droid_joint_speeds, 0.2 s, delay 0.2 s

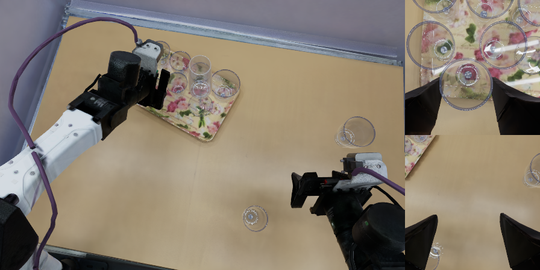R joints 11 58 49 -20 -1 0, 324 -240 208, 84 17 -52, 20 -98 -1, 83. L joints -16 114 85 -14 -1 0, 508 172 91, 70 -16 -70, -23 -97 0, 63. Camera 234 -11 757, 24 4 -97, 16 -99 0

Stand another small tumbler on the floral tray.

[0.00, 0.00, 0.00, 0.00, 0.00, 0.00, 0.01, 0.00, 0.00, -0.01, 0.01, 0.00, 0.00, 0.46]
